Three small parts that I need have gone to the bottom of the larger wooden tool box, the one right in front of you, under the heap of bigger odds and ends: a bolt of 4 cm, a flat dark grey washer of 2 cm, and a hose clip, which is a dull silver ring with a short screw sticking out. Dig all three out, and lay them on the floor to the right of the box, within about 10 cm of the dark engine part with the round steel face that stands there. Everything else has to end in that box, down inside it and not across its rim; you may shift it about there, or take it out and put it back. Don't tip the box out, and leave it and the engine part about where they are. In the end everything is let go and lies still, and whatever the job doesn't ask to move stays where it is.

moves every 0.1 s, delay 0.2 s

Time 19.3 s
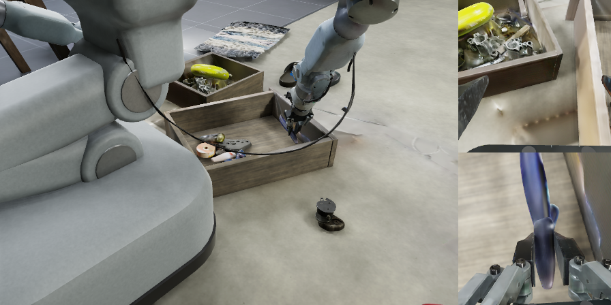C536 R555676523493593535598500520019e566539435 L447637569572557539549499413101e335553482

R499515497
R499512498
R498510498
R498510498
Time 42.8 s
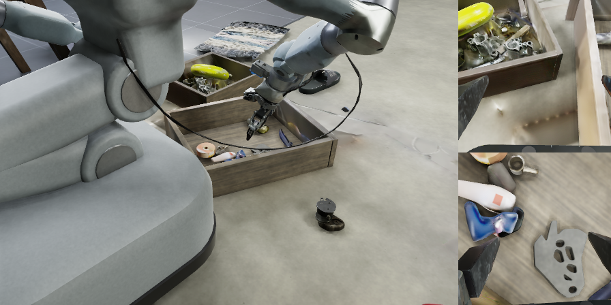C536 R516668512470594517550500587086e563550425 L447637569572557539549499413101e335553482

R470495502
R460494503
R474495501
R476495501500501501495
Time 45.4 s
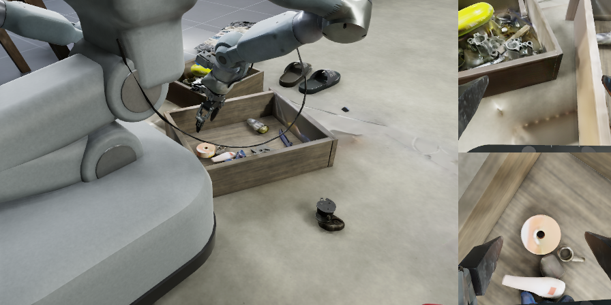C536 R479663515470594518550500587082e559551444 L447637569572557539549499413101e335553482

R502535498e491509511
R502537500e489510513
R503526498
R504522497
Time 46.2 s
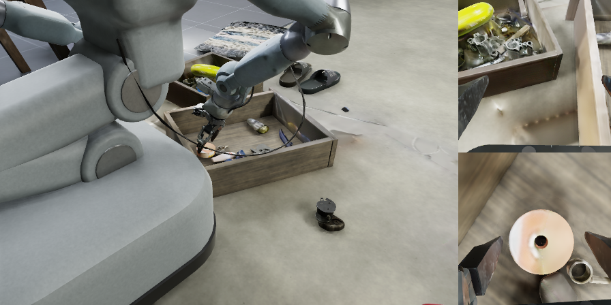C536 R479686515469594518550500587082e552559449 L447637569572557539549499413101e335553482

R500503499499501500460e500497505
R503501500500500499469
R502500500500500499477
R502500500500500500477
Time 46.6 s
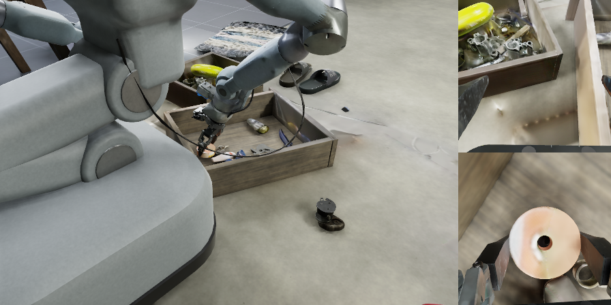C536 R479687515469594517550500586064e551559450 L447637569572557539549499413101e335553482

R501500500500500500477
R502485501
R502470501
R506461512
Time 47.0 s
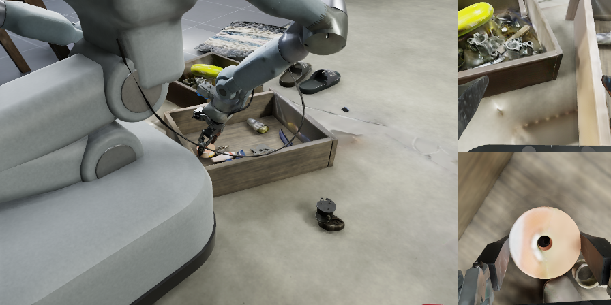C536 R480686514470594517551501586064e552558450 L447637569572557539549499413101e335553482

R510462519
R518467527
R522471530e508472516
R515483521e504481513
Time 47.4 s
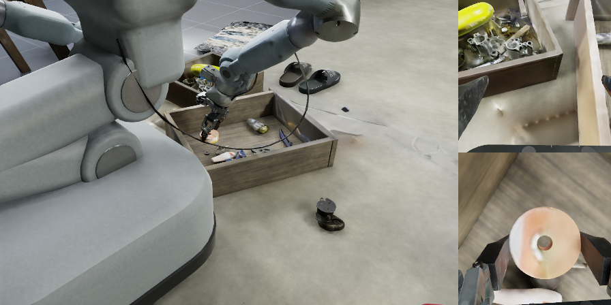C536 R484671520470594517550501586064e556550451 L447637569572557539549499413101e335553482

R507494509
R499501498
R498500498
R498500499
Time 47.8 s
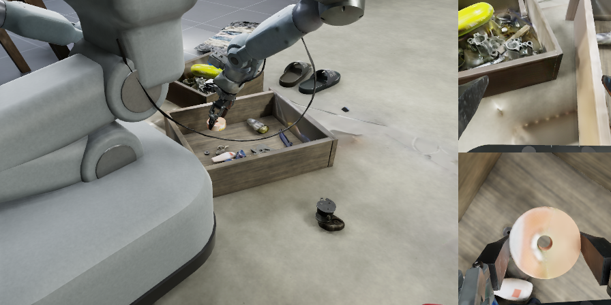C536 R488667525470594518551500586064e558545454 L447637569572557539549499413101e335553482

R498500499
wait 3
R508503511
R518505523
R526505530
R528506531
R526506531
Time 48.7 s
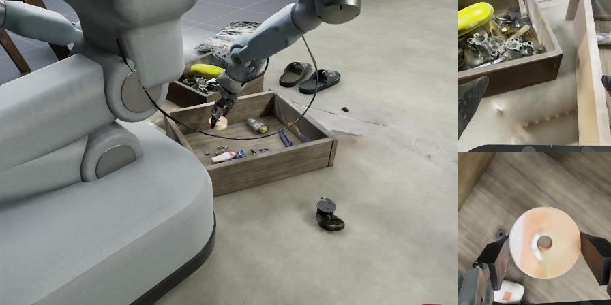C536 R492669531469594517550501587064e556545457 L447637569572557539549499413101e335553482

R525506530
R522516524
R516523518
R512525510
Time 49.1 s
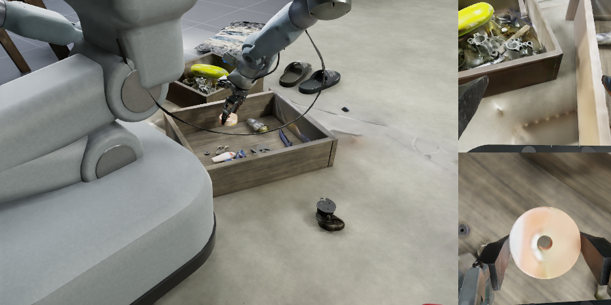C536 R500672542469593518550500587064e552546463 L447637569572557539549499413101e335553482

R508515506e491516499
R505513503e493516495
R500513502
R500513501
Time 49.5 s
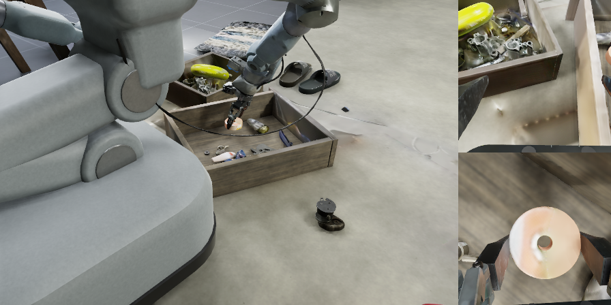C536 R503680545470594517550500587064e548551465 L447637569572557539549499413101e335553482

R501510501
R502509501
R501509500e495512496
R501508500e494512495
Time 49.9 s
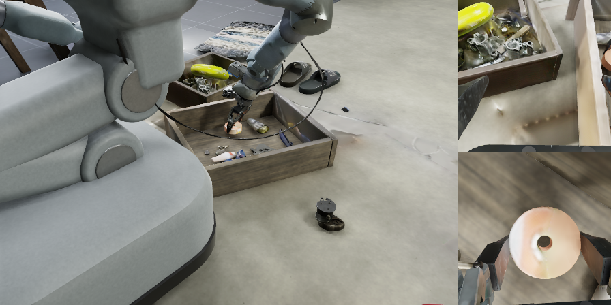C536 R503683545470594518550500586064e546555465 L447637569572557539549499413101e335553482

R500507501
R502507501
R500504501
hold
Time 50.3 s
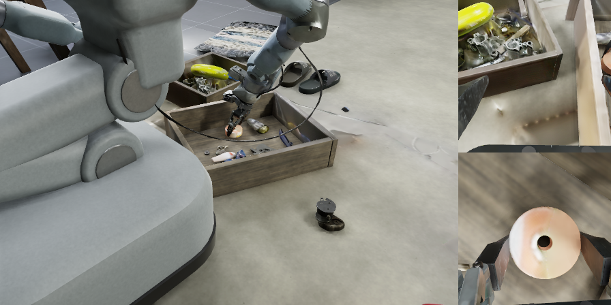C536 R503687545470594517550500586064e544558464 L447637569572557539549499413101e335553482

hold
hold
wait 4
R500500501500500500516
R500500500500500500516
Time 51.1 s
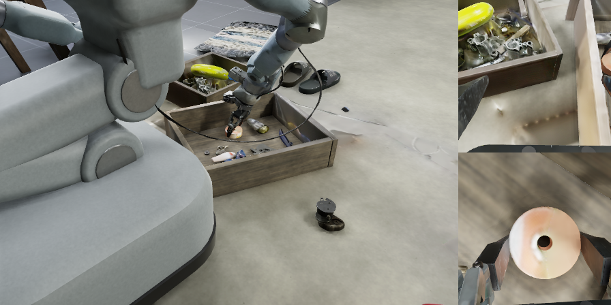C536 R503687545470594518550500586064e543559464 L447637569572557539549499413101e335553482

R500500500500500500513
hold
hold
hold
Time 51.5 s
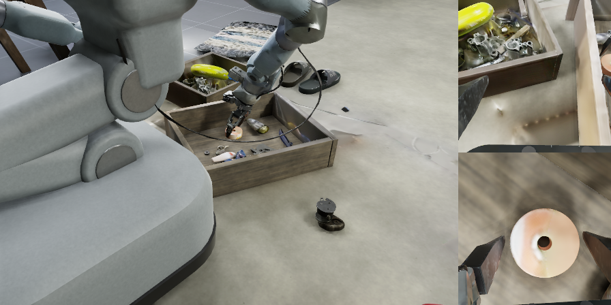C536 R503687545470594518550500586078e544558464 L447637569572557539549499413101e335553482

hold
R500479499
R500458499
R492453493501502500494
R481460482501505500494
R472479471500505501486e515502469
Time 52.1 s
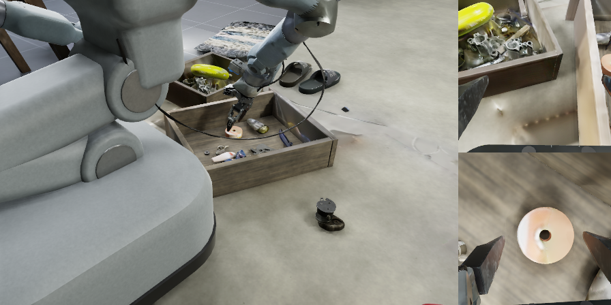C536 R504678544471594518552500585078e549554461 L447637569572557539549499413101e335553482

R471490471500505502489e508510472
R473498472500506502493
R475500472500506501488
R474500472500506501490
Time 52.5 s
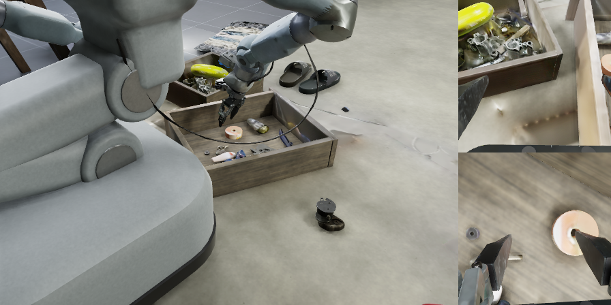C536 R496671534473594521559500580064e555554450 L447637569572557539549499413101e335553482

R475500473500505502493e502505486
R484499483500503501500e503496498
R491500486499501500490
R492500487500502500490
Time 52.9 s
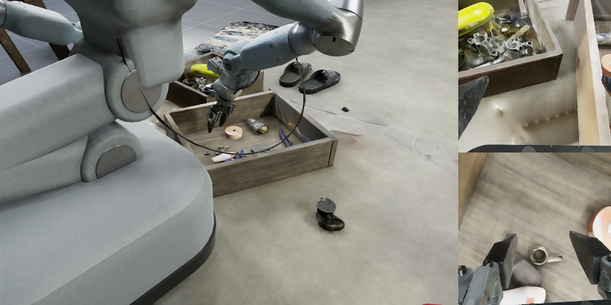C536 R487671523474594523566500575053e555557442 L447637569572557539549499413101e335553482

R490501485500503500493
R489501487e502495504
R492500490499501500500e503490509
R496500492
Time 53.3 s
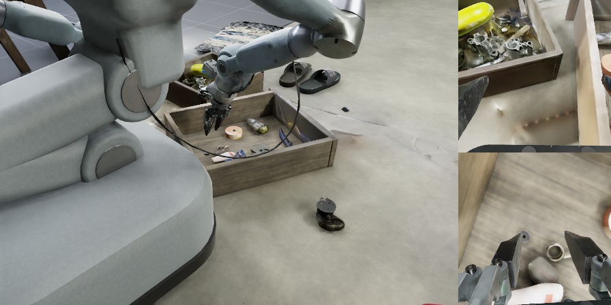C536 R483671519474593524569500572044e556557441 L447637569572557539549499413101e335553482

R495500493500501500500
R495501492
R495501492499502500500e503489511
R496500494e504485517
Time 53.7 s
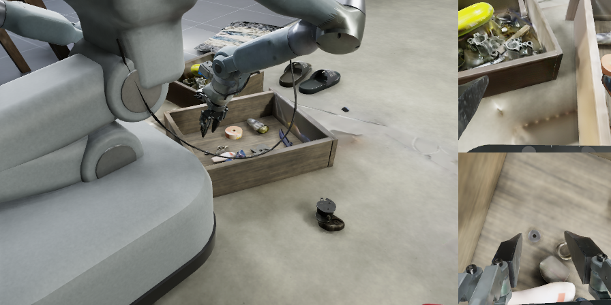C536 R482671516475594525570500571044e557555443 L447637569572557539549499413101e335553482

R500500497
R501501498
hold
hold
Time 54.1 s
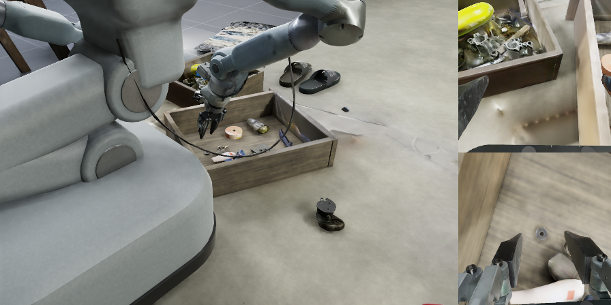C536 R481671515475594524571500570044e557553445 L447637569572557539549499413101e335553482

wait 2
R500515500500500500492
R501530500500500500492
R502536496499500500494
R502534497e489507514
R501531498e489506515
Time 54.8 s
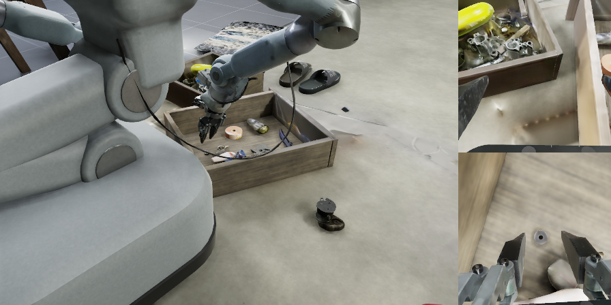C536 R481680515475594525571500570036e555556448 L447637569572557539549499413101e335553482

R503522499
R503514498
R500506498500500500465
R500502498500500500465
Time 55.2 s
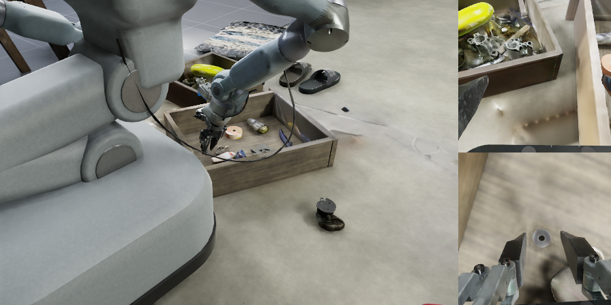C536 R481688515475594525571500570036e552558451 L447637569572557539549499413101e335553482

R499501498500500500477
R500501498500500500484
R500501498500500500484
R500501498499500500484
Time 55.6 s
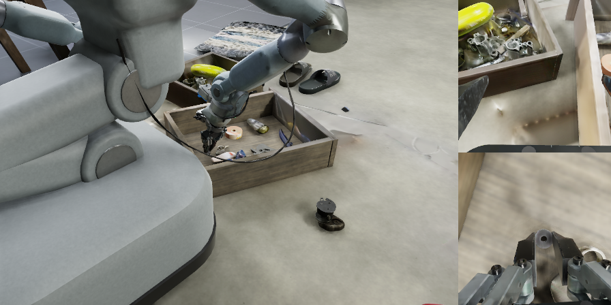C536 R481689515475594525571500570018e552557451 L447637569572557539549499413101e335553482

R500483498
R500466498
R499454505
R498452505e516468505
R503454498502503500490e518466499
R511456490502505499490
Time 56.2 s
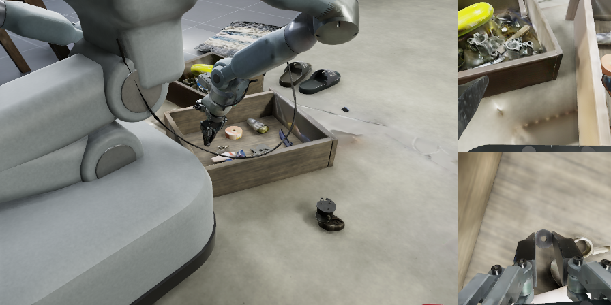C536 R481674514475594524572502569018e557551447 L447637569572557539549499413101e335553482

R518463476500510500490
R521465472501514501490
R512479482501508501490e512482478
R500491496e504488502
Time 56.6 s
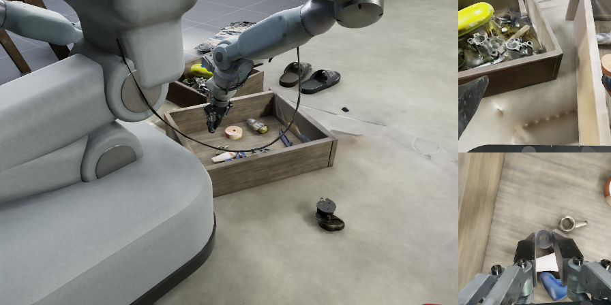C536 R489659506481594528581500558018e564542441 L447637569572557539549499413101e335553482

R500497503
hold
R500499502
R500499502
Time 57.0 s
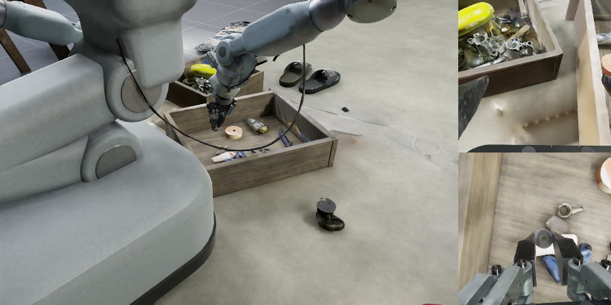C536 R489657505480594529582500557018e567538435 L447637569572557539549499413101e335553482

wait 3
R510499489500504500490
R519499477500507500490
R523501468499508500490e509483475
R513500479499505500490e506483493
R515500479499504500490
R520499475500506500490
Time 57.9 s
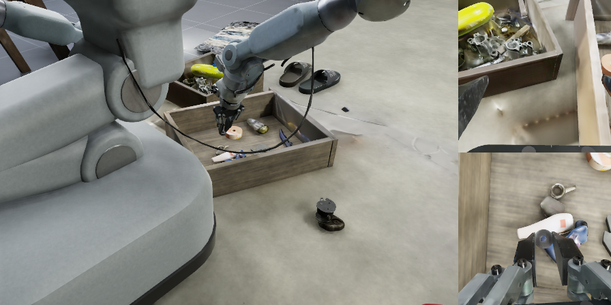C536 R497657496483594530587500549018e569534427 L447637569572557539549499413101e335553482

R524501468499508500490
R514500480500505500490e503488485
R514500480500505500490e502488486
R519499475500507500490
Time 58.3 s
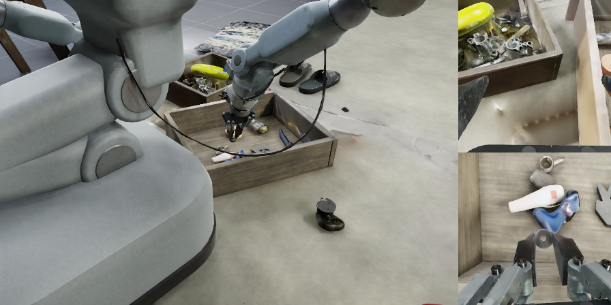C536 R504657486485594532591500541018e570529417 L447637569572557539549499413101e335553482

R523501468499508500490
R514500480499505500490
R514501480500505500490
R519501476500507500490
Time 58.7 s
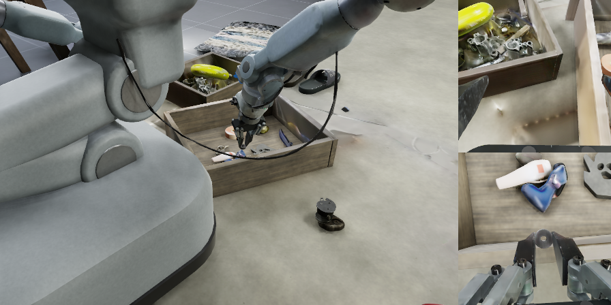C536 R512657477488594533595500533018e570524407 L447637569572557539549499413101e335553482

R523504468499509500490
R514502481500505500490
R514505479499504500490
R520507476500506500490
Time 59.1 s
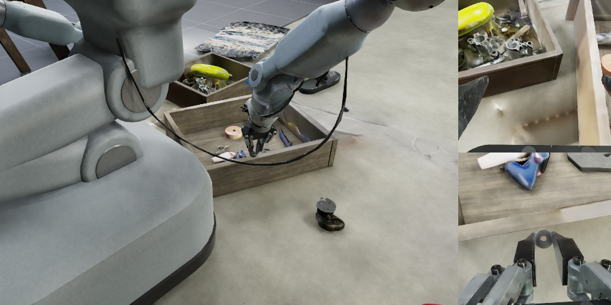C536 R518657469491594534597500524018e569522397 L447637569572557539549499413101e335553482

R524510469499507500490e488496465
R516507479499504500490e491499475
R516508481500505500490
R519511478500506500490
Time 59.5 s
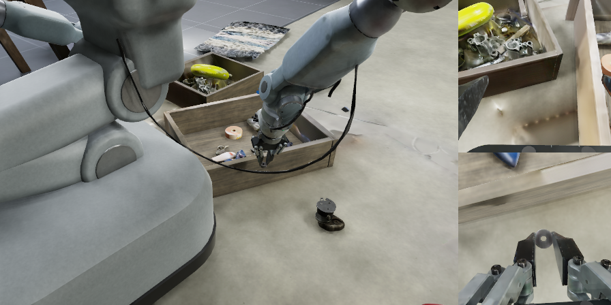C536 R526660458494594534599501517018e566520386 L447637569572557539549499413101e335553482

R522515469499507499490
R514510478499504499490
R514510478499504500490
R518511476500505501490
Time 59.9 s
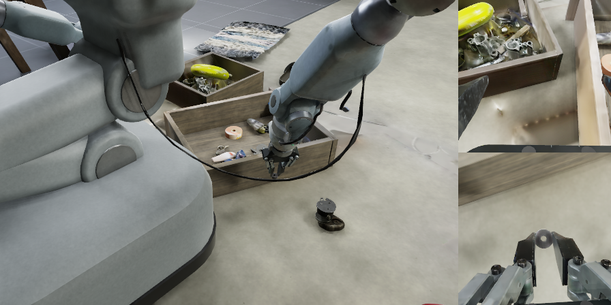C536 R533664450497594535600500509018e563519380 L447637569572557539549499413101e335553482

R523515468499506500490e489500481
R515511477499504499490e492501486
R515511479499505500490
R519512478500506500490
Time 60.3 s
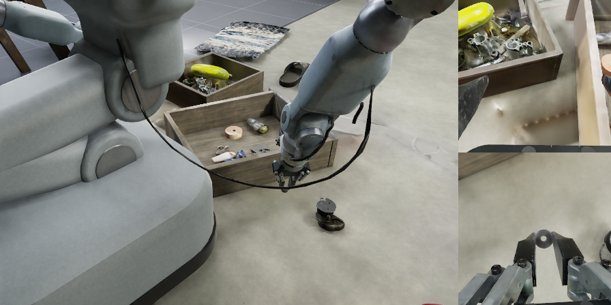C536 R539668442498594535600500503018e560519375 L447637569572557539549499413101e335553482

R524515470499507499490
R515511478499504500490
R511517481499503500490
R512524483499504500490
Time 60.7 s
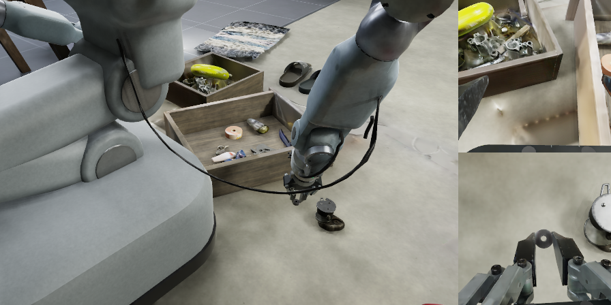C536 R547673433501594535600500495018e559520374 L447637569572557539549499413101e335553482

R512526481499503500490
R509517487e500511503
R505516491e500512504
R503516495
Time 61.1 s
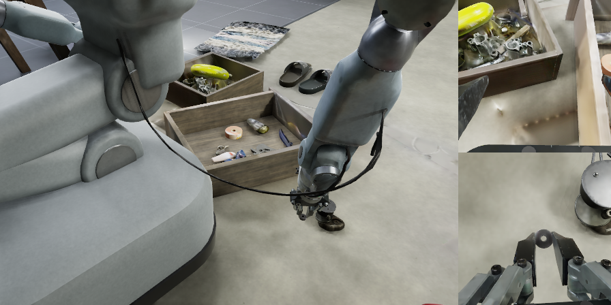C536 R551681428503593535600501491018e561524377 L447637569572557539549499413101e335553482

R501516497
R502513497
R502510497
R502508497
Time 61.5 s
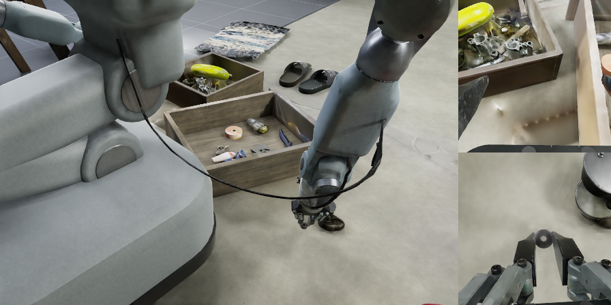C536 R551687427503594535600501491018e561528380 L447637569572557539549499413101e335553482

R501508498
R500508499
R501508499
R501506499
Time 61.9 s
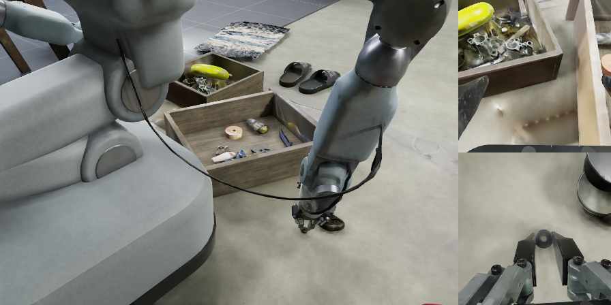C536 R552690427503594535600501491018e562531382 L447637569572557539549499413101e335553482

R501503499
hold
hold
hold
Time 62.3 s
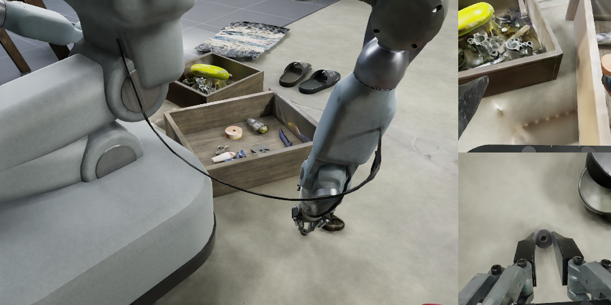C536 R552691427503594535600500491018e562532383 L447637569572557539549499413101e335553482

R500501499499500500514
R500501499499500500514
R500501499499500500512
R503501499499500499505
R505501499
R505501499
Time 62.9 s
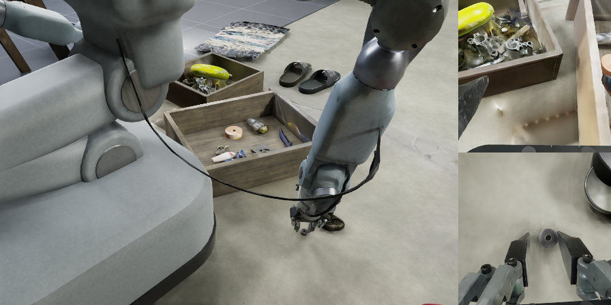C536 R551691427502594535600501491029e561530382 L447637569572557539549499413101e335553482

R505501499
R503478501
R502455503
R491449519501503500500
R481454533502504501500
R477468538502504501500
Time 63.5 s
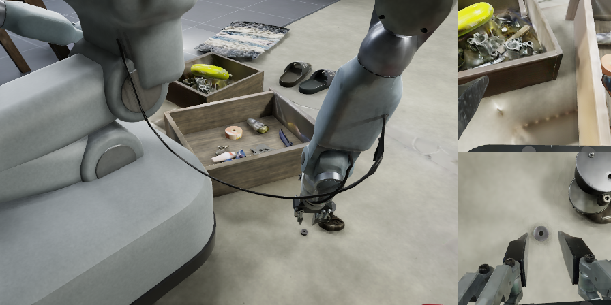C536 R551678427504594533599499489031e559523375 L447637569572557539549499413101e335553482

R480480535502504500500e498502497
R479485533501503500500e501507502
R485491520
R484491522501501501500
